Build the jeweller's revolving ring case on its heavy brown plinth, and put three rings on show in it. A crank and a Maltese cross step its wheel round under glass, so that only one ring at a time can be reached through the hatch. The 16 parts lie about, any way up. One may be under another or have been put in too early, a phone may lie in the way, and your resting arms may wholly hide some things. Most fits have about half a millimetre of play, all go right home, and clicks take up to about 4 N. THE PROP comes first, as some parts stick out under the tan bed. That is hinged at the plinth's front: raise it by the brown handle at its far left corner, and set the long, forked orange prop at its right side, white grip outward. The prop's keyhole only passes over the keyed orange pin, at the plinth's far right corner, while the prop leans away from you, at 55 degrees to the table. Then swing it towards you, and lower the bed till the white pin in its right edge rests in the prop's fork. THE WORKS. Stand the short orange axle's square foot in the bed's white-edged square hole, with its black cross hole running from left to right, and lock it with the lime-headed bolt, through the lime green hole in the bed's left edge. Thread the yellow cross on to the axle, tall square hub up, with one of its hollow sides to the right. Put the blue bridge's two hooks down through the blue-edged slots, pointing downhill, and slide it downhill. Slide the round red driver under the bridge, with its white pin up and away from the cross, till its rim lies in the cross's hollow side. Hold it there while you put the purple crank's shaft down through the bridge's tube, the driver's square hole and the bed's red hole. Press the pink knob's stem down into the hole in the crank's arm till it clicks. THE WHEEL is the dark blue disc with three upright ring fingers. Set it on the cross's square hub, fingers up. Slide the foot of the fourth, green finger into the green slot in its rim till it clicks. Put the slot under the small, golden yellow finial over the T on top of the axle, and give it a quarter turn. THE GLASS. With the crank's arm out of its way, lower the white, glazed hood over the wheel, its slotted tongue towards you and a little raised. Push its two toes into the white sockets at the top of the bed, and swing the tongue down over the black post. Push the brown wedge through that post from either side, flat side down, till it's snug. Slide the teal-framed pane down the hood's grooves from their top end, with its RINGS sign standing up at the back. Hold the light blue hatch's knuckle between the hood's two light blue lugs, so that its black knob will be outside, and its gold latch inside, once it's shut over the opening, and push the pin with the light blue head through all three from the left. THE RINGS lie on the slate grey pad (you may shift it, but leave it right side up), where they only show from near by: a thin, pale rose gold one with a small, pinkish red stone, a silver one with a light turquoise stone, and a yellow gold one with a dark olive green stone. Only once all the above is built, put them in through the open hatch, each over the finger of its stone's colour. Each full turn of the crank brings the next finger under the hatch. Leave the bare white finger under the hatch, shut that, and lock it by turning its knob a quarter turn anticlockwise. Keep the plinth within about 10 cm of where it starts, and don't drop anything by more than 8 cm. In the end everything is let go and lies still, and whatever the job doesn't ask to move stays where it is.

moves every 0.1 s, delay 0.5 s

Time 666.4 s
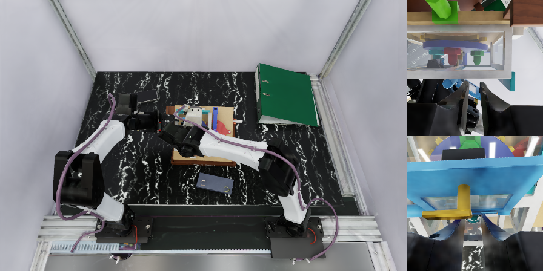C559 R489712369505567574600502492022 L473697383571559539505441581016

R500500502
hold
hold
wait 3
R499499500500500500514 L500500501
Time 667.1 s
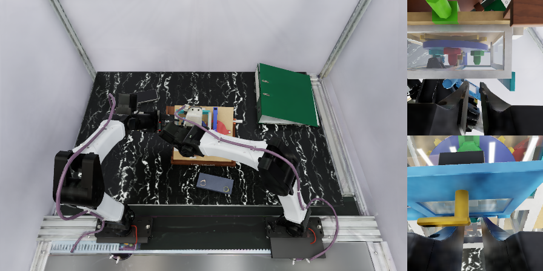C559 R490712370505568574600501492022 L473697383571559539505441581016

R499499500500500500508 L500501501
R499499500500500500506 L500502501
L500502502
R499497499 L501503502
R499497498 L501503502
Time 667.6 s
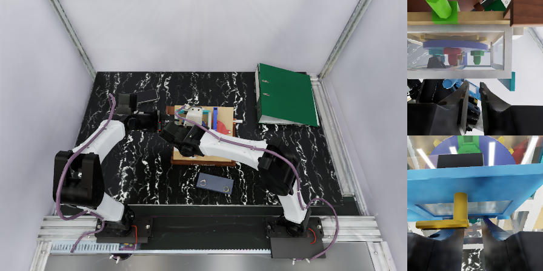C559 R490712370505568574600501492022 L473697383571559539505441581016

R499496497 L501504502500499499500
R500496496 L500504503
R499496495 L500504504
R500495494 L501501506
